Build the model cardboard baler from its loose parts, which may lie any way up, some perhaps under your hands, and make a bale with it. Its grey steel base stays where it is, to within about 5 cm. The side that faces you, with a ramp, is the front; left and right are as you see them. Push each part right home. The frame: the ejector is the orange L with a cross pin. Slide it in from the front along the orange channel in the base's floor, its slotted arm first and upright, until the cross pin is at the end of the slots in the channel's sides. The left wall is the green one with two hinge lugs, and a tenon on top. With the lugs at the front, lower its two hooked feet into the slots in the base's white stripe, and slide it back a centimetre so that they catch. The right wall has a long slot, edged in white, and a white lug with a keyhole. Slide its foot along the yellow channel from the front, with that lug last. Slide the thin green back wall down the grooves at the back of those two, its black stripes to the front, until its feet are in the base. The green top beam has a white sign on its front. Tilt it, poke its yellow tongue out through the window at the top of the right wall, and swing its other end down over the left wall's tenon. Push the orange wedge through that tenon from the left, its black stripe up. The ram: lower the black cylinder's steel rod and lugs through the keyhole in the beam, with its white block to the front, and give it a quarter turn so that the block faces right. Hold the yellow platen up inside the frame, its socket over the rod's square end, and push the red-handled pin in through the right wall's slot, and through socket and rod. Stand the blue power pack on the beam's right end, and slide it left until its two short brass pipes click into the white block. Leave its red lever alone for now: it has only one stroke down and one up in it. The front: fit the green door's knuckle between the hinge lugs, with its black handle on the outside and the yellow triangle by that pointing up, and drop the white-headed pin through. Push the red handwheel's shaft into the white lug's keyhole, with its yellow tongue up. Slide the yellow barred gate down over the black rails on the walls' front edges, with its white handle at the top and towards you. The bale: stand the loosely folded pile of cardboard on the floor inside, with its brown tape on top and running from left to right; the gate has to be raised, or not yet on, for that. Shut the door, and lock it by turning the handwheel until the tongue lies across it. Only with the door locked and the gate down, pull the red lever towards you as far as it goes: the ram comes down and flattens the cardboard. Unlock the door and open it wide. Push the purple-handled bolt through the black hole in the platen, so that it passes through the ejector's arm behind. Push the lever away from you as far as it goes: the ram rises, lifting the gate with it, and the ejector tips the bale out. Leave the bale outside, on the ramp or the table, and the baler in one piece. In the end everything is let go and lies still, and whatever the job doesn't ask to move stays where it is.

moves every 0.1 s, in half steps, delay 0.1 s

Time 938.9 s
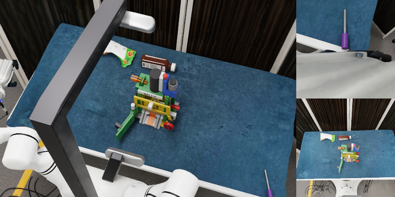C560 R621867346499575566600499502033e574777292 L375810452524589539508458590047e351740362

L496496502
L496496502
L496496502
L496498502
L496498502
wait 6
R499510508
R498520518
R498524524
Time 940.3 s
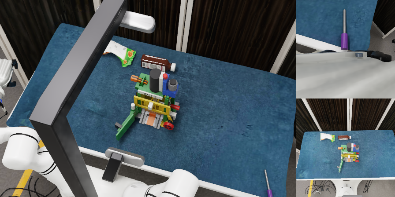C560 R621868347499575566600499502033e574778293 L375810452523589540508457590047e351740362

R498522520
R499516514
R499514512
R501512512
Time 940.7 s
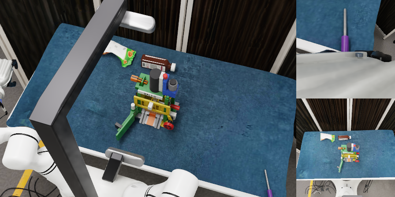C560 R621872350499575566600499502033e574783296 L375810452523589540508457590047e351740362

R499512510
R499510510
R499510510
R499506508500500502468
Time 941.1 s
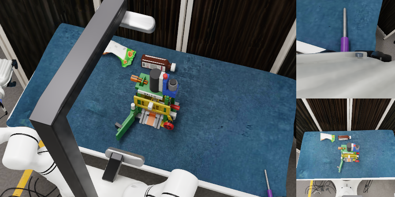C560 R621874352499575566600499502033e574785297 L375810452523589540508457590047e351740362

R498504502500500502468
R500500500500500500490
R500500500500498500489
R500500498500498500489
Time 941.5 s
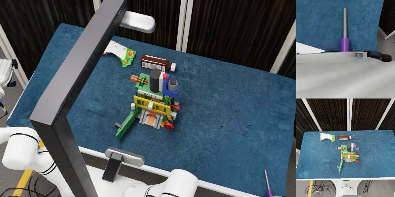C560 R620875353498575567600500502015e574785298 L375810452523589540508457590048e351740362

hold
R503500494
R503500494
R503500494
R503500494
R503500494
R500500496
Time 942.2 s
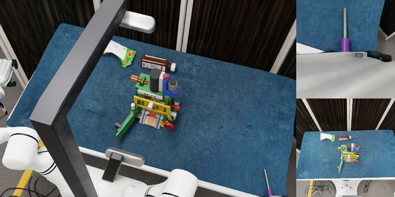C560 R620875353498574567600500503015e574785298 L375810452523589540508457590048e351740362

hold
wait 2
R500472500
R500444500
R493440505509502511490
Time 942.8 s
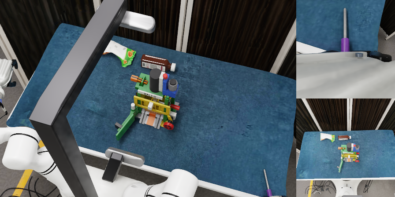C560 R620872353497575566600501503015e574783297 L375810452523589540508457590048e351740362

R481454510518502522490
R460472518519500530490
R445480525519500534490
R435484532517500534490
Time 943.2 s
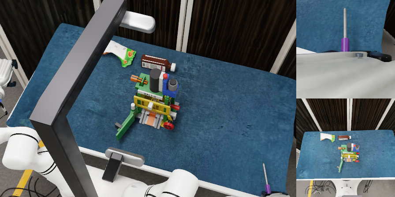C560 R614864356487566574599517503015e576772292 L375810452523589540508457590048e351740362

R435486532513500529490
R447490525512502523490
R447492525510500523490
R441492527510500523490e509480511
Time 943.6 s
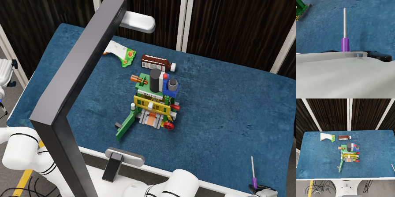C560 R602863361475555580593536505015e576767291 L375810452523589540508457590048e351740362

R439490533512500523490e509482513
R437492532510498523490
R435490532510498525490
R435488532510498525490
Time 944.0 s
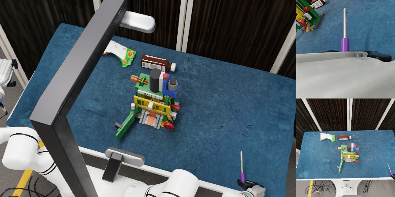C560 R590861366467544583586550507015e578764292 L375810452523589540508457590048e351740362

R435486534510496525490
R433486534510496525490
R435486534512496525490
R435486534512496525490
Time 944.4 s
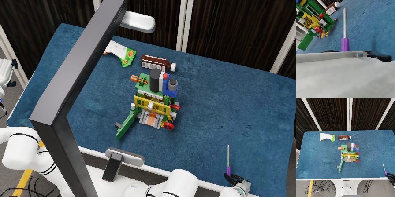C560 R576859372459532585576564512015e578762293 L375810452523589540508457590048e351740362

R433486532510496525490
R433486532510496525490
R433484534510496525490
R431484534510496525490
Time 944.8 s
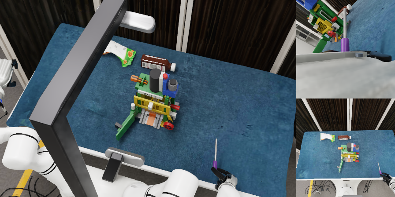C560 R564857377453519586563575518015e579762294 L375810452523589540508457590048e351740362

R426482535510494527490
R454488522506496517490e507504515
R454490522505496514490
R441490525504494518490
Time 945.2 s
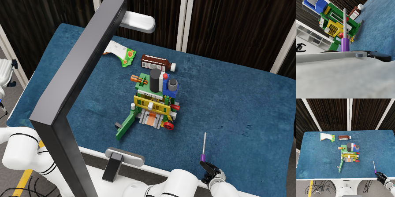C560 R553855382449508586551583523015e580764297 L375810452523589540508457590048e351740362

R425484531506494525490
R446490521505496516490
R448492521503496516490
R438492524502498518490
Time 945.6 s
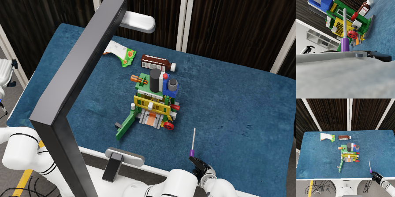C560 R542853386446499584540588526015e581767300 L375810452523589540508457590048e351740362

R425490529504496522490
R446492519503496516490
R448496519501498512490
R440500523499500514490
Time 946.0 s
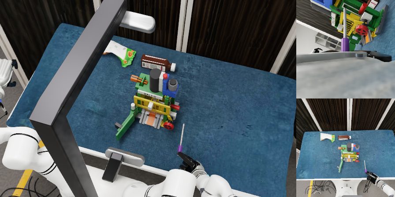C560 R531852390445492583529592528015e581772305 L375810452523589540508457590048e351740362

R419496527498498518490
R444496519499498512490
R446500519495500512490
R440508523493504511490
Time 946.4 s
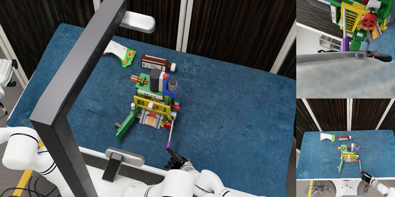C560 R519852394446489584521594526015e580779311 L375810452523589540508457590048e351740362

R421506527493502513490
R444502517495500510490e488534543
R448504521493502509490
R441516525487506509490
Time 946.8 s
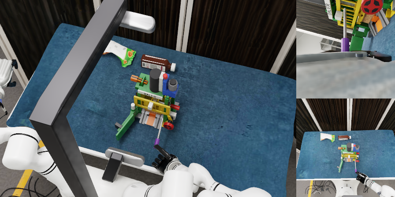C560 R508854398449489586514597520015e577787320 L375810452523589540508457590048e351740362

R429512528487506513490
R448508521491504509490
R464508523489504509490
R470510523487506509490
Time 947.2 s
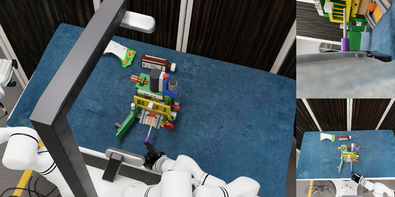C560 R498857402454494588508599511015e573794330 L375810452523589540508457590048e351740362

R470508523489504509490
R479504514493502505490
R490502517493502507490
R494500520493502509490
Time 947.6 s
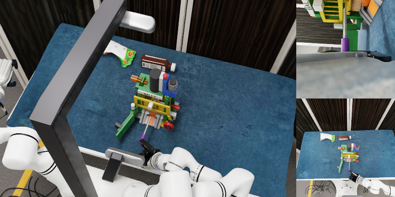C560 R494859405457498590503600503015e570795337 L375810452523589540508457590048e351740362

R500498520495502506490
R503498516
R503498516
R504498518
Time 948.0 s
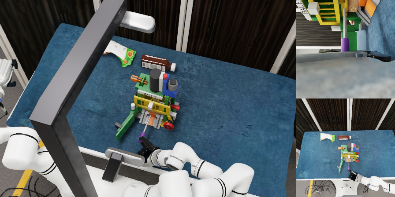C560 R494859408458500591500600500015e571793340 L375810452523589540508457590048e351740362

R504496518
R503496512
R499496506
R500498504
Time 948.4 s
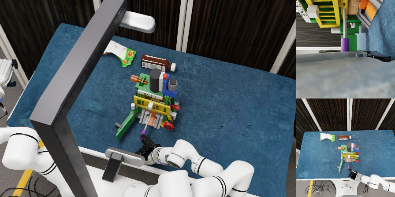C560 R494859410458500591500600500015e571792342 L375810452523589540508457590048e351740362

R500498504
R500496502
R498496502
R498496502
R498496502
R498496504
R498496504
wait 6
R502500504
R503500506
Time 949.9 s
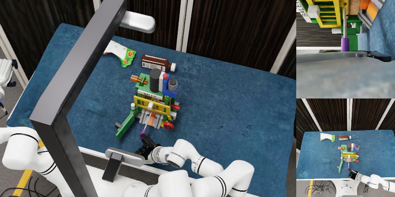C560 R494859411458500591500600500015e571792342 L375810452523589540508457590048e351740362

R505500511
R507500511
R505500511
R505500509
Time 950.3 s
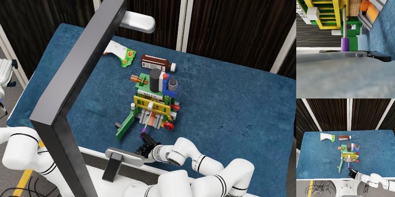C560 R495859412458500591500600500015e571791343 L375810452523589540508457590048e351740362

R505500509
R505500509
R503500508
R503500508
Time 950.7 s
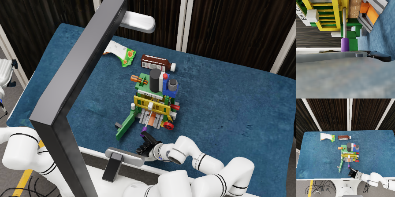C560 R496859414458500591500600500015e571791344 L375810452523589540508457590048e351740362

R505500509
R505500509
R503500506
R502498504
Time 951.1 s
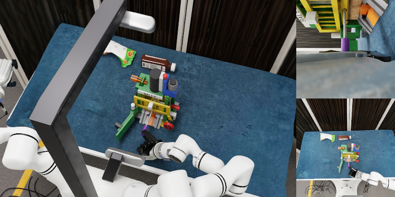C560 R496859415458500591500600500015e571790345 L375810452523589540508457590048e351740362

hold
hold
R502500502
R502502502
R503500508
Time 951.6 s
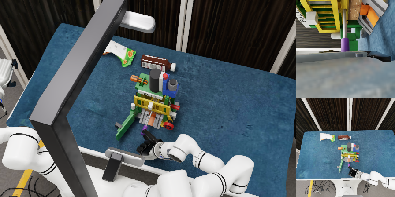C560 R496859415458500591500600500015e571790345 L375810452523589540508457590048e351740362

R505500512
R505500512
R505500512
R505500514
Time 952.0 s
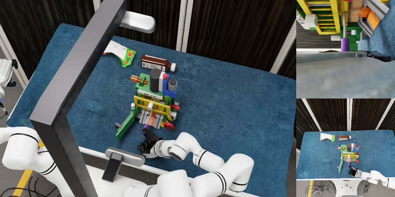C560 R497859417458500591500600500015e571789346 L375810452523589540508457590048e351740362

R505500512
R505500511
R505500512
R505500512
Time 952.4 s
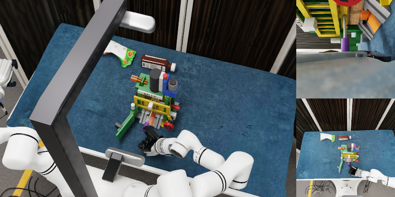C560 R498859420457500591500600500015e571788348 L375810452523589540508457590048e351740362

R505500512
R505500512
R505500511
R500500500
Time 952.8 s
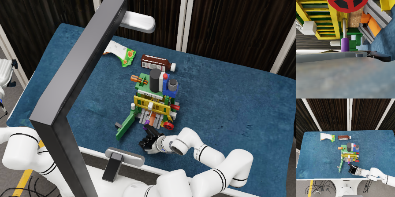C560 R498859422457500590500600500015e570787349 L375810452523589540508457590048e351740362

R500500500
hold
hold
hold
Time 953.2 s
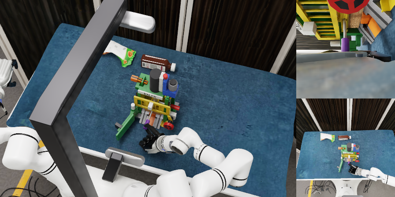C560 R499859422458500591500600500015e570787349 L375810452523589540508457590048e351740362

R502500502
R502500504500498502490
R503500508
R500500500
R500500500
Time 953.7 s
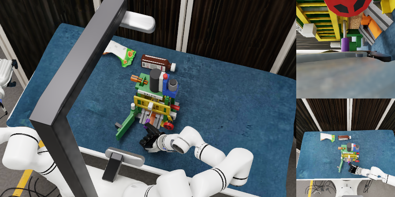C560 R499859423457499590499600500015e570786350 L375810452523589540508457590048e351740362

hold
hold
hold
hold
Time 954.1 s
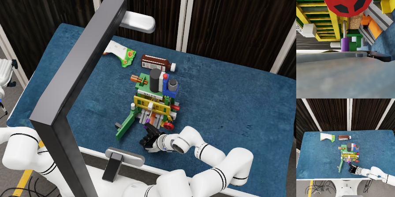C560 R499859423457499590499600500015e570786350 L375810452523589540508457590048e351740362

R500500502
R502500504
R503500508
R503500512
R505500514
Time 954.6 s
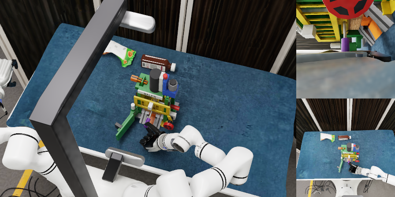C560 R499859424457500590499600500015e570786351 L375810452523589540508457590048e351740362

R500500500
R500500500
hold
hold
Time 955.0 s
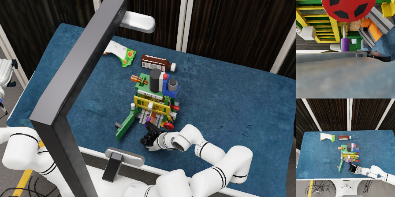C560 R499859425457500590499600500015e570785351 L375810452523589540508457590048e351740362

hold
R500498502498502502490
R502494504496504502490
R503496508
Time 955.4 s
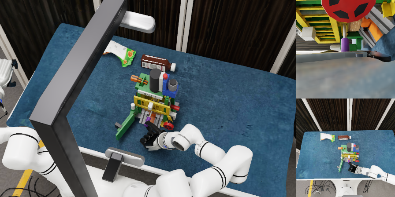C560 R499859425457500590498600499015e570785352 L375810452523589540508457590048e351740362

R505498511
R507498515
R507498515
R507498515
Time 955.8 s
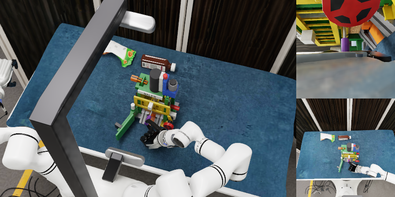C560 R500859427458501591498600498015e570784353 L375810452523589540508457590048e351740362

R506500517
R506498517
R507498515
R505498511
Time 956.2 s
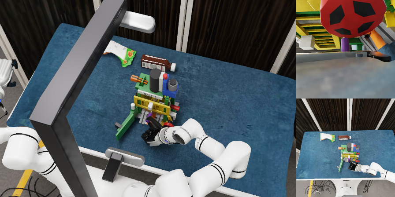C560 R501859430458501591498600498015e569784355 L375810452523589540508457590048e351740362

R503498508
R503500508
R503500508
R502498504
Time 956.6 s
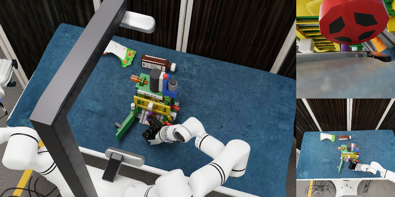C560 R502859432458501591499600498015e569783356 L375810452523589540508457590048e351740362

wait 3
R502500502
R502500504498498500490
R502500504
R502500504
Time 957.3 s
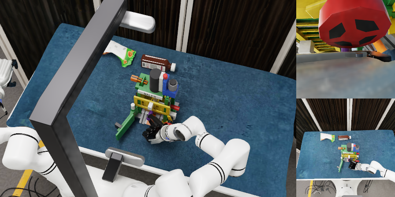C560 R502859432457502590498600498015e568783356 L375810452523589540508457590049e351740362

R502500504
R501500506
R501500506
R501500508
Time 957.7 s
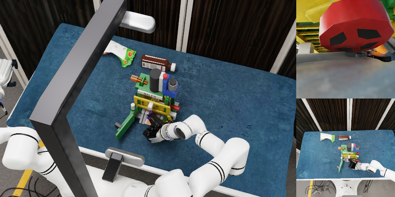C560 R502859433457502590499600497015e568782357 L375810452523589540508457590049e351740362

R503500508
R503500508
R500500500
hold
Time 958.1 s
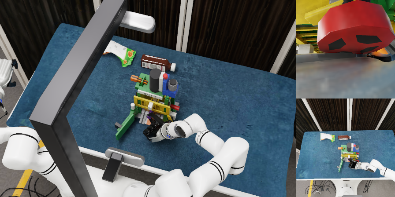C560 R503859434457502590498600497015e568782357 L375810452523589540508457590049e351740362

hold
hold
hold
R500500500500500500522
R500500500500500500522
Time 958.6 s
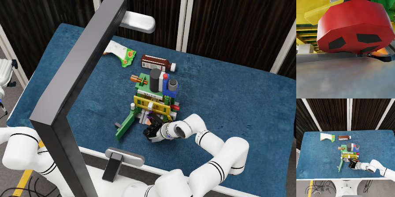C560 R503859434457502590499600497015e568782357 L375810452523589540508457590049e351740362

R500500500500500500517
R500502500498500500505
hold
hold
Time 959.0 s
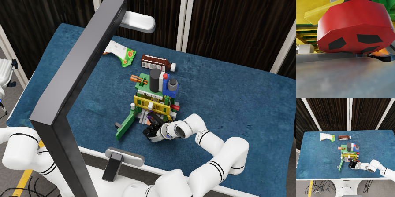C560 R502858434457502590498600497026e568782357 L375810452523589540508457590049e351740362

hold
R505500486
R512500475
R522502456
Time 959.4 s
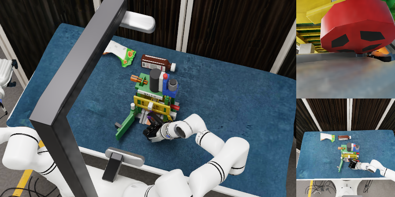C560 R503858433457502590498600497026e569782356 L375810452523589540508457590049e351740362

R529502444
R500476452495506514500
R471448467492514525500
R443416489491516533500
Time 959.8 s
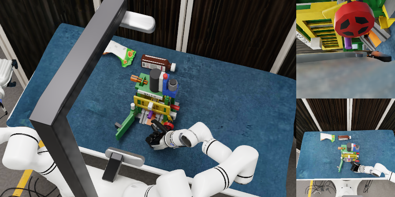C560 R504855424460502592492600495026e573781350 L375810452523589540508457590049e351740362

R436406500491516531500
R437400510491516531500
R439398508493514533500
R451402510493514535500
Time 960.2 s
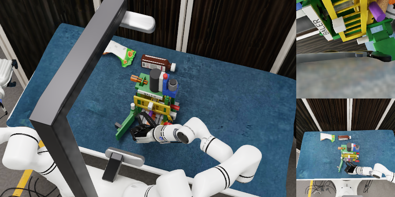C560 R492836425472500596468594491026e574779350 L375810452523589540508457590049e351740362

R459406510491514535500
R471412509491514535500
R479416508493514535500
R493426505493516537500
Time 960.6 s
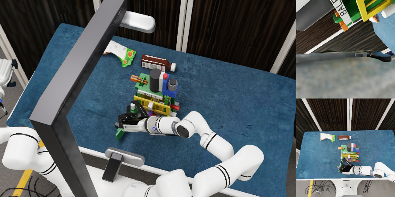C560 R485818427483501598445583489026e574778350 L375810452523589540508457590049e351740362

R501430506495514538500e505528468
R510438503493514537500
R516442501492514539500
R528448499494514540500
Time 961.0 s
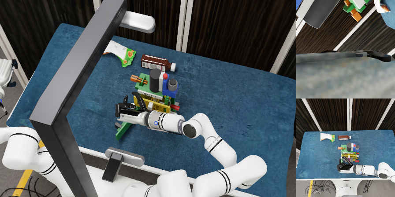C560 R485804428492502600424565493026e575783344 L375810452523589540508457590049e351740362

R538454500494514540500
R550462499496512542500
R560470500496512542500
R572484501494512540500
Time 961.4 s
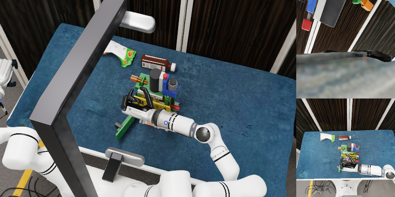C560 R493795428500502600409542499026e574792333 L375810452523589540508457590049e351740362

R574490503497510538500
R556498501497508528500
R554504507500506526500
R559510513501506528500
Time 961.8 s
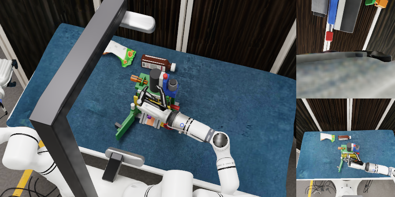C560 R506793429505503600402521504026e568801324 L375810452523589540508457590049e351740362

R559514515500506526500
R532510523498502518500
R515506534499502510500
R505502535499502506500
